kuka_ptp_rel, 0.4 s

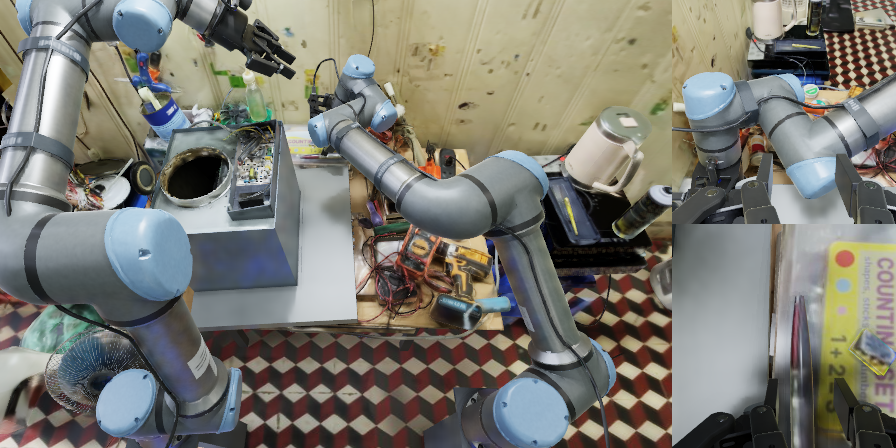R joints -57 -141 -51 -66 106 -61, 757 41 120, 2 34 -94, 100 8 5, 40. L joints -85 -105 -60 -105 40 89, 611 93 507, 6 -77 -64, -100 -8 0, 45. Camera -108 -33 999, 55 3 -84, 3 -100 -1

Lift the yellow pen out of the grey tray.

R: PTP_REL {A1 -0.45, A2 1.44, A3 -0.45, A4 -0.89, A5 -0.07, A6 0.21}
R: GRIP(39.5)
L: GRIP(45.2)
